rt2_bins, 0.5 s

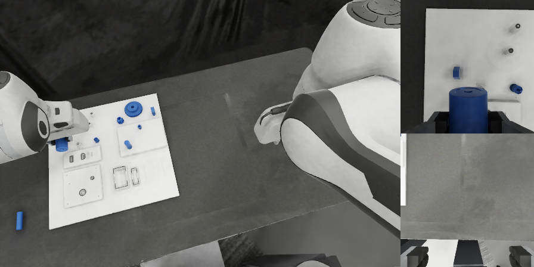R 325 -249 316, -4 -1 -100, -1 -100 1, 78. L 592 318 90, 0 1 -100, -2 -100 -1, 32. Camera 167 8 790, 41 -12 -90, -30 -95 -1

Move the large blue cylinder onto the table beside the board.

0 128 128 128 128 128 128 1 151 163 125 128 128 127 165
